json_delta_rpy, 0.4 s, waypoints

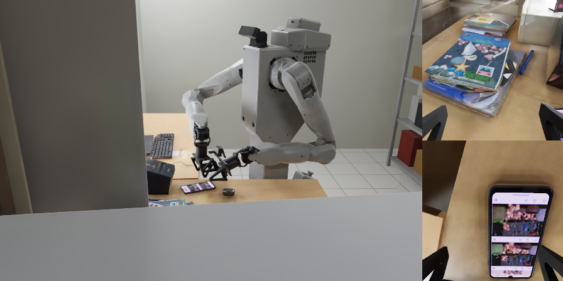R 422 64 65, 0 0 -100, -4 100 0, 89. L 453 254 141, 94 2 -33, 1 -100 -2, 89. Camera 961 1703 867, -32 -88 -34, -94 34 0

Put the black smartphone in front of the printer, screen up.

{"right": {"position": {"x": -0.8, "y": -5.4, "z": 1.4}, "rotation": {"roll": 0.0, "pitch": 0.0, "yaw": -0.1}, "grip": 1.00}, "left": {"position": {"x": 0.0, "y": 0.0, "z": -3.0}}}
